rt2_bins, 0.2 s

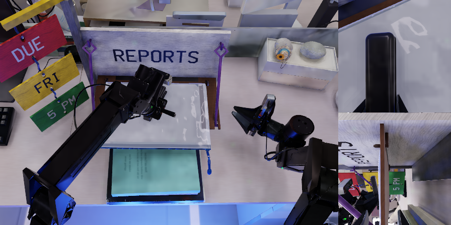R 427 -282 129, 61 79 -3, -1 -3 -100, 27. L 455 -27 157, 45 -27 -85, -52 -85 0, 24. Camera 6 -6 899, 49 -7 -87, -10 -99 3

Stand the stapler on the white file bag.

0 128 128 128 128 128 128 173 128 128 128 128 128 128 255
